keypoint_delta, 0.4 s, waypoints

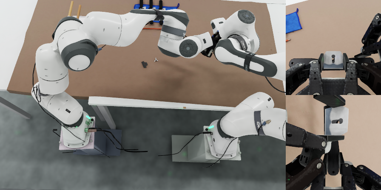R 348 964 643, -16 97 18, 44 -9 89, 24. L 287 935 673, 31 74 59, 88 0 -47, 44. Camera 1114, 1 93 37, 100 -1 0

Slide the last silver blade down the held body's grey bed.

R499500500512498521491502479 L505496500459499524530499486
